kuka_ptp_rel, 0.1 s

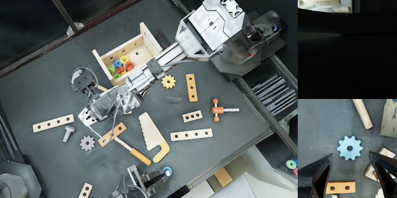R joints -2 38 -19 -20 68 90, 81 53 44, 32 3 -95, 9 -100 0, 60. L joints -39 40 33 -35 -67 10, -229 3 27, -12 -98 -17, 99 -12 0, 9. Camera -120 -7 713, 20 -12 -97, -55 -84 -1

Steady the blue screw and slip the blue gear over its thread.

R: PTP_REL {A1 -0.01, A2 0.09, A3 0.31, A4 -0.06, A5 -0.39, A6 0.15}
R: GRIP(61.0)
L: GRIP(2.0)
